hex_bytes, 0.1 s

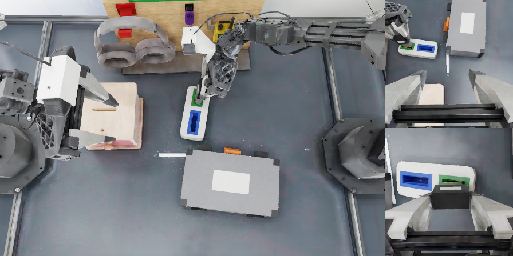R 35 724 334, -40 88 -25, 4 30 95, 46. L -143 492 164, 70 71 0, -1 1 -100, 60. Camera 792, 1 96 30, 100 -1 0

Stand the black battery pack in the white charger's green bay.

8058088017DD7DF7F584F8008008008008008000A9
